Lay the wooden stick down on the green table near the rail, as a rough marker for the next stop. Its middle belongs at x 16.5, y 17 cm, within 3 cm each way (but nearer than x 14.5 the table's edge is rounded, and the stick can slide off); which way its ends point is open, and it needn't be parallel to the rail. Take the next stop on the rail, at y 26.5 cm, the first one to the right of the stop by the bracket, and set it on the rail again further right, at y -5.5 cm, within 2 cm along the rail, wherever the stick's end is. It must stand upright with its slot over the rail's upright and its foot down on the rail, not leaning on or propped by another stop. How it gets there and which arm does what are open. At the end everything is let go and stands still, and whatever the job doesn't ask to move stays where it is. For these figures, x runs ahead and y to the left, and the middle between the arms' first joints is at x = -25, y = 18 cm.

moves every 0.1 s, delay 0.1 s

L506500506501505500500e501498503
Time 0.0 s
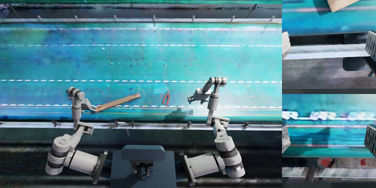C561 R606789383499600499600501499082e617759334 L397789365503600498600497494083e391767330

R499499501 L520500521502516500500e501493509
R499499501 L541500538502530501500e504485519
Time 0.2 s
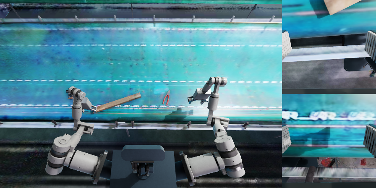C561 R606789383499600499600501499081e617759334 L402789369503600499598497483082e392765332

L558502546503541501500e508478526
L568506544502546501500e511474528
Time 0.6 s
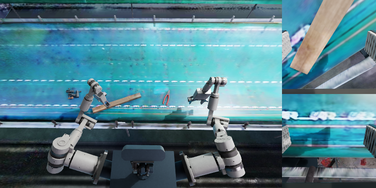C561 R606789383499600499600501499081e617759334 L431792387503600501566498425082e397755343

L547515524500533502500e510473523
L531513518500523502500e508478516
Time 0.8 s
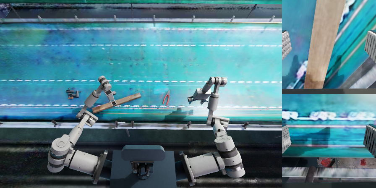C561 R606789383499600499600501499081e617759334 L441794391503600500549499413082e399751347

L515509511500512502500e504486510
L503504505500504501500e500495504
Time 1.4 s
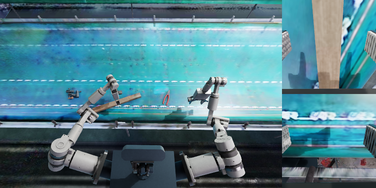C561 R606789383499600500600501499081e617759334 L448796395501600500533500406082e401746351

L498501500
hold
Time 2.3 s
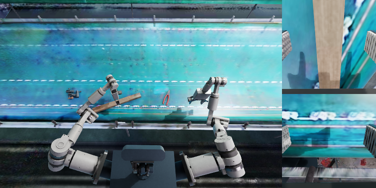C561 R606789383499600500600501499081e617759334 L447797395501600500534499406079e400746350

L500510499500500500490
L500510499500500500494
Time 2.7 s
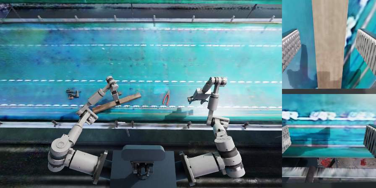C561 R606789383499600500600501499081e617759334 L447801395501600500534500406065e400748349

L500513499
L500510499
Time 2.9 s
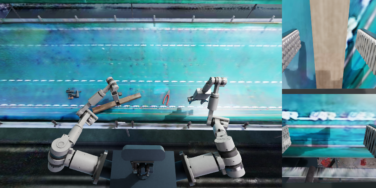C561 R606789383499600500600501499081e617759334 L447804395501600500534500406065e399749348

L500507499
L500504500500500500494
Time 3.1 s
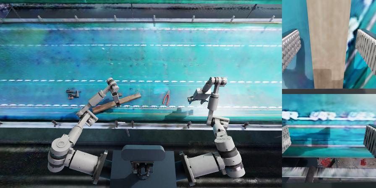C561 R606789383499600500600501499081e617759334 L447806395501600500534500406065e399750348

L500501500500500500494
L500500500500500500488
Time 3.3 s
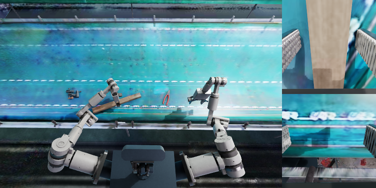C561 R606789383499600500600501499081e617759334 L447806395501600500535500406059e399750347

L500500500500500500488
L500500500500500500488
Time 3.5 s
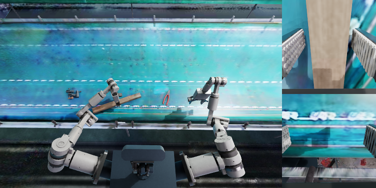C561 R606789383499600500600501499081e617759334 L447806395501600500535500406050e399750347

L500500500500500500488
L500500500500500500488
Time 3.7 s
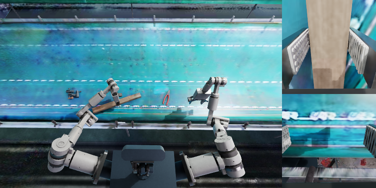C561 R606789383499600500600501499081e617759334 L447806395501600500534500406043e399750347

L500500500500500500488
L500500500500500500494
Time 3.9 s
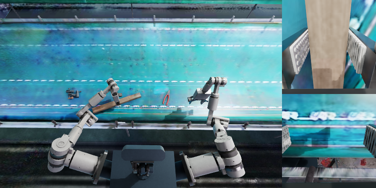C561 R606789383499600500600501499081e617759334 L447806395501600500534500406041e399750347

L500500500500500500494
L500494500500500500494
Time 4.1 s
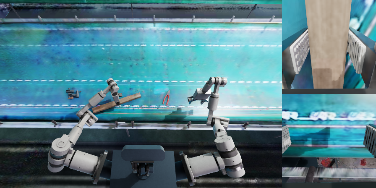C561 R606789383499600500600501499081e617759334 L447806395501600500534500406041e399750347

L500488500500500500504
L500486500
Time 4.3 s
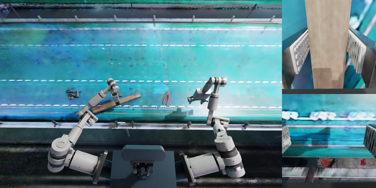C561 R606789383499600500600501499081e617759334 L447805394500600500534500406041e400750348

L501485501
L501486501
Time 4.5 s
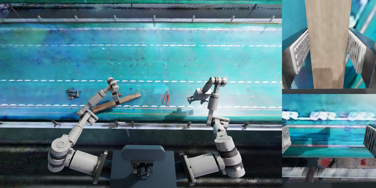C561 R606789383499600500600501499081e617759334 L447802394501600500534500406041e400748349

L500485501
L500485501
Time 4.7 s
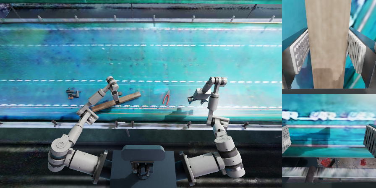C561 R606789383499600500600501499081e617759334 L447800394501600500534500406041e400747350

L500485501
L501492501
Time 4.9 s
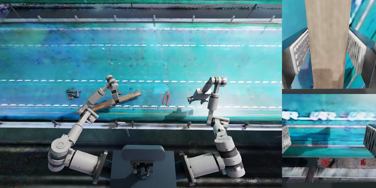C561 R606789383499600500600501499081e617759334 L447796394501600500534500406041e401746351

L501498501
hold
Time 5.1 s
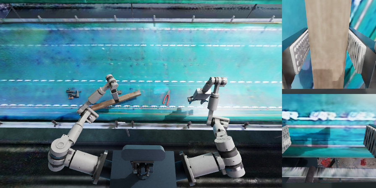C561 R606789383499600500600501499081e617759334 L447795394500600500534500406041e401746351

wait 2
L520501497499503500500e513497503
L570503486498512499500e543489506
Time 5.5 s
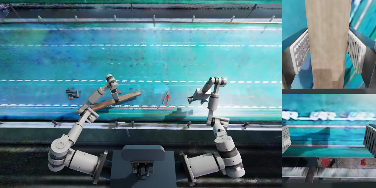C561 R606789383499600500600501499081e617759334 L448795394500600499534499406041e403745351

L618504470499522498500e574479506
L632502457501525500500e588472499
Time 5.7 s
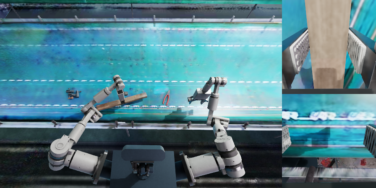C561 R606789383499600500600501499081e617759334 L473797388502600498519497402041e417740352

L612500455502522502500e582471492
L570500467502514502500e554479490
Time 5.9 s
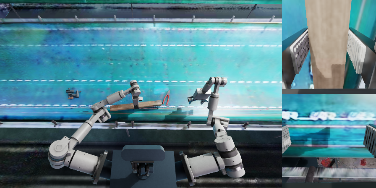C561 R606789383499600500600501499081e617759334 L499797377502600498501498400041e433735351

L527500486501506501500e521492495
L504499499
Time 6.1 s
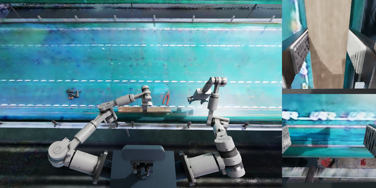C561 R606789383499600500600501499081e617759334 L506797373501600499496499400041e440733349

hold
hold
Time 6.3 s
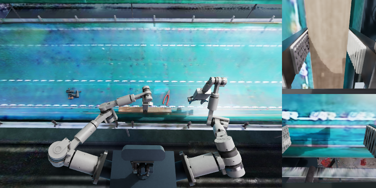C561 R606789383499600500600501499081e617759334 L505797373500600499497499400041e441732349

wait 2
L500506500
L500511500
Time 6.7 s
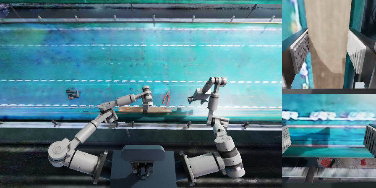C561 R606789383499600500600501499081e617759334 L505797374500600499497499400041e441733349

L500513499
L500514499e493497505
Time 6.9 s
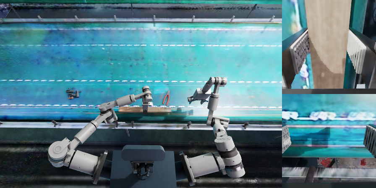C561 R606789383499600500600501499081e617759334 L505799374501600499497499400041e440733349

L500512500e492494507
L497509503
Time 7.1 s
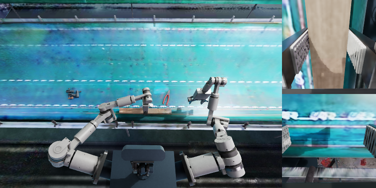C561 R606789383499600500600501499081e617759334 L506803373500600499496499400041e439733349

L499508501
L500507500
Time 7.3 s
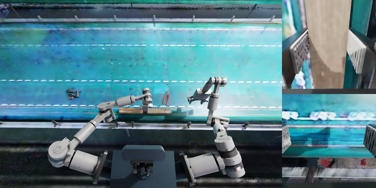C561 R606789383499600500600501499081e617759334 L505805373500600499496499400041e439733350

L500505500e495493506
L500504500e494490508
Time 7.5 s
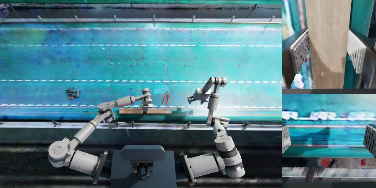C561 R606789383499600500600501499081e617759334 L506806373501600498496498400041e438732350

L497501503501500500523
L498500501501500500522
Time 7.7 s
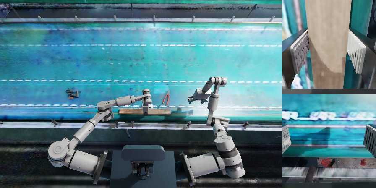C561 R606789383499600500600501499081e617759334 L506806373501600499496499400044e438731351

L499500500500499500519
L500500500500499500505
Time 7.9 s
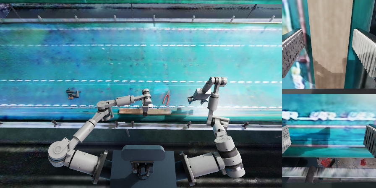C561 R606789383499600500600501499081e617759334 L506806374501600499496499400060e437730351

hold
hold
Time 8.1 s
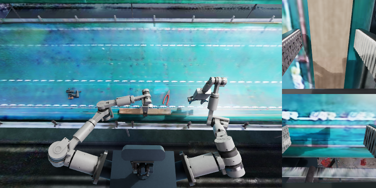C561 R606789383499600500600501499081e617759334 L506806374501600499496499400062e437730351

hold
L500494500
L500488500
L500486500
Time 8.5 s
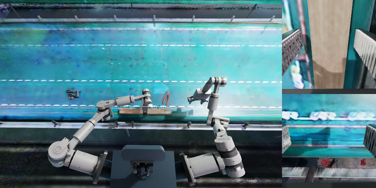C561 R606789383499600500600501499081e617759334 L505804374500600500497500400062e437730352

L501485501e498484508
L501486501e498482509
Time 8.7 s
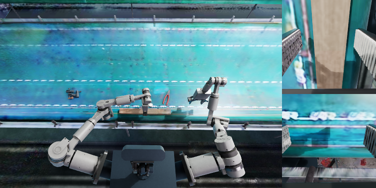C561 R606789383499600500600501499081e617759334 L506801373501600499497499400062e437727353

L499485503
L500491501
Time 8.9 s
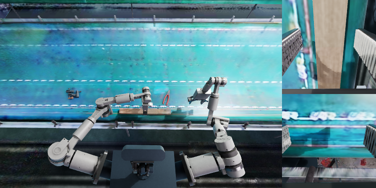C561 R606789383499600500600501499081e617759334 L505799374501600500497500400062e437725354

L500498500
hold
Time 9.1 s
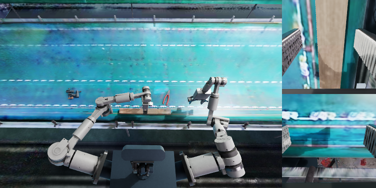C561 R606789383499600500600501499081e617759334 L506797374501600500497500400062e437723355

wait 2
L493499502e494501502
L474496505498496499500e475506507
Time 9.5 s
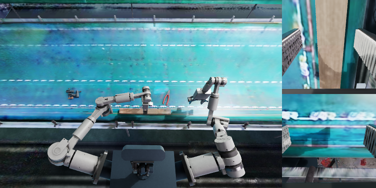C561 R606789383499600500600501499081e617759334 L505797374501600500497500400062e436724355

L448494510495492498500e450511511
L425491514495489498500e430515510
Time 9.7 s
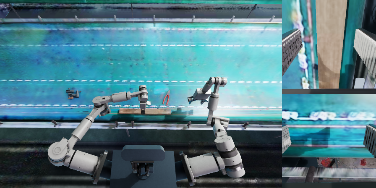C561 R606789383499600500600501499081e617759334 L495796375502600496501496400062e425726358

L407488515497487499500e416516504
L396485512500486499500e409515495
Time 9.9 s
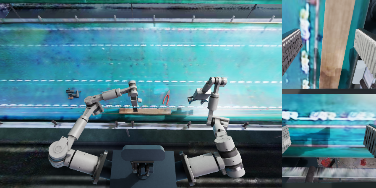C561 R606789383499600500600501499081e617759334 L476793379503600494511494401062e408729359

L394484508502486501500e410511487
L401485502503487502500e422506482
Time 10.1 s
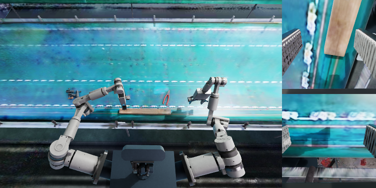C561 R606789383499600500600501499081e617759334 L453789382503600496521495402062e390731357

L421486499504490502500e439502481
L451491498503494502500e463500487
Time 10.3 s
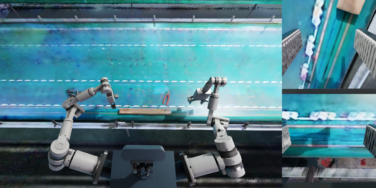C561 R606789383499600500600501499081e617759334 L435786382501600499529499404062e377732354

L480497499e486499495
L496500499
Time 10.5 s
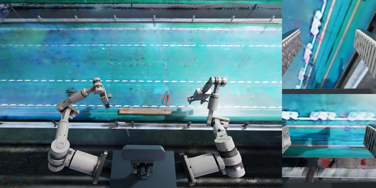C561 R606789383499600500600501499081e617759334 L430785382500600501531500405062e372732353

hold
hold
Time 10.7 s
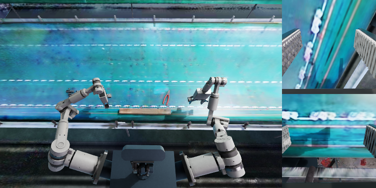C561 R606789383499600500600501499081e617759334 L430785382500600501531500405062e372732352

hold
R496500502e498499501
R483500505500499501500e493498504
R465501508500498503500e486496507
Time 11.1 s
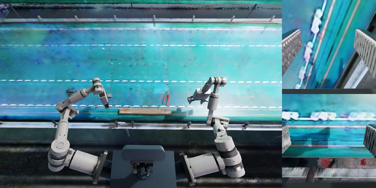C561 R603789384499600500600501499081e615758335 L430785382500600501531500405062e372732352

R448501510500497504500e478494509
R433500510499496505500e472491512
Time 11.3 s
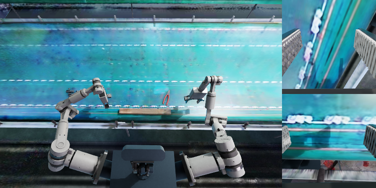C561 R593789386496600500600504500081e611757337 L430785382500600501531500405062e372732352

R419498507499495506500e466488513
R409497501498495505500e462486514
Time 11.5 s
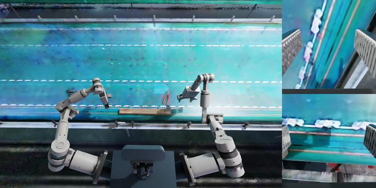C561 R576789389491600499600509503081e604755340 L430785382500600501531500405062e372732352

R402495493498495504500e458482513
R399494485498495503500e456480512
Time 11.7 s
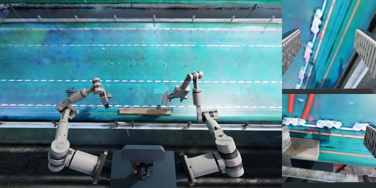C561 R556788388488599497599512505081e596752343 L430785382500600501531500405062e372732352

R400494475498496502500e455477510
R405495467498497500500e455475508
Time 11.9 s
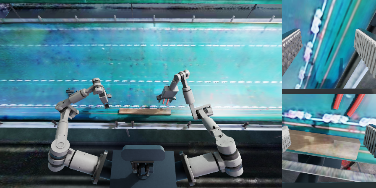C561 R534788384487599495599514507081e587747345 L430785382500600501531500405062e372732352

R413497460498498499500e456473505
R424499456498499497500e457473503
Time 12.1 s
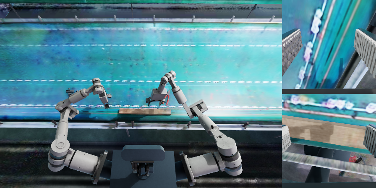C561 R515787376487599493599514507081e578742346 L430785382500600501531500405062e372732352

R436503456500500495500e459472500
R447505458501502495500e463473498
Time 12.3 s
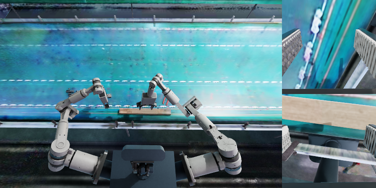C561 R504788369489599492599511507081e571737347 L430785382500600501531500405062e372732352

R458507462502503494500e467475496
R468508469503503494500e470476495
